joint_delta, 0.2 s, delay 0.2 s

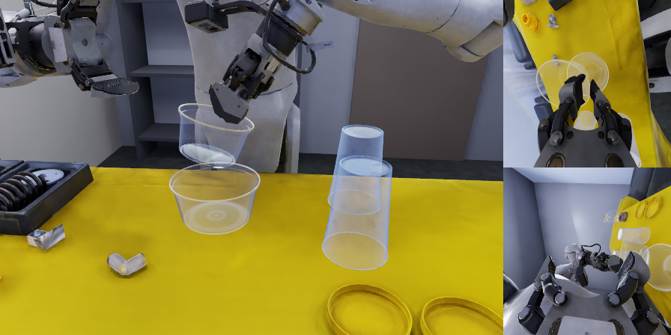R joints -98 -64 91 -119 28 5 57, 336 -83 270, 37 92 10, 7 8 -99, 120. L joints 63 -49 -44 -134 52 -43 -68, 252 27 161, 12 -55 -82, -93 22 -28, 8. Camera 791 125 312, -91 -10 -40, -11 99 0

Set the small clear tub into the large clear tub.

R500500500500499501500501 L398462585529413534379492
